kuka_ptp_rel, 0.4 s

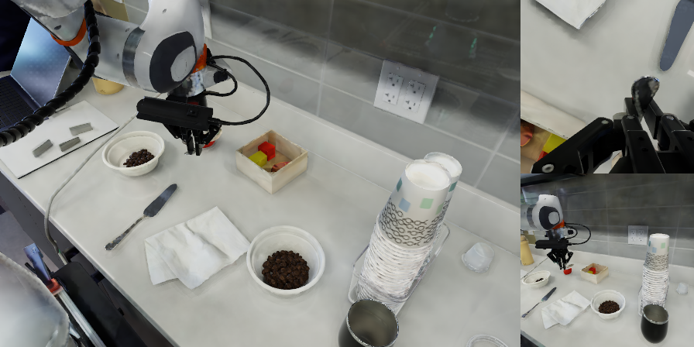R joints 13 2 13 -141 4 146 -8, 442 222 144, 4 6 -100, -51 86 4, 15. Camera 76 -346 695, 51 51 -69, 70 -71 0

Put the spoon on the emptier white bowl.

PTP_REL {A1 3.42, A2 -1.26, A3 2.90, A4 -3.54, A5 2.83, A6 4.21, A7 -5.16}
GRIP(0.0)
